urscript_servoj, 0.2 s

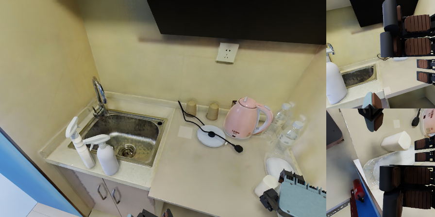R joints 76 -84 -123 -124 -87 69 59, 265 -376 143, 7 -10 -99, -49 86 -12, 85, tips -76 -61 117, -98 -158 118, -74 -171 114, -14 -81 61, 5 -92 52. L joints -56 -83 -70 122 -67 -60 -10, 225 60 111, 97 15 -17, 17 -98 8, 93, tips -76 63 115, -95 167 113, -71 180 110, -12 82 60, 8 92 53. Torso joints 191. Base. Camera 57 1 686, 78 0 -63, 0 -100 0
servoj([1.3292, -1.4704, -2.1449, -2.1626, -1.5205, 1.2117, 1.0363]) # right
rq_move(105) # right
set_thumb([-0.076, -0.061, 0.117]) # right
set_index([-0.098, -0.158, 0.118]) # right
set_middle([-0.074, -0.171, 0.114]) # right
set_ring([-0.014, -0.081, 0.061]) # right
set_little([0.005, -0.092, 0.052]) # right
servoj([-0.9823, -1.4447, -1.2289, 2.1317, -1.1678, -1.0453, -0.1701]) # left
rq_move(94) # left
set_thumb([-0.076, 0.063, 0.115]) # left
set_index([-0.095, 0.167, 0.113]) # left
set_middle([-0.071, 0.180, 0.110]) # left
set_ring([-0.012, 0.082, 0.060]) # left
set_little([0.008, 0.092, 0.053]) # left
set_torso([0.191])
set_base([0.000, 0.000, 0.0000])

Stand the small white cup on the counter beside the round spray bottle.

rq_move(103) # right
set_thumb([-0.075, -0.061, 0.117]) # right
set_index([-0.097, -0.158, 0.118]) # right
set_ring([-0.014, -0.081, 0.062]) # right
set_little([0.006, -0.092, 0.053]) # right
rq_move(88) # left
set_thumb([-0.075, 0.063, 0.115]) # left
set_middle([-0.071, 0.179, 0.110]) # left
set_base([0.009, 0.004, 0.0123])
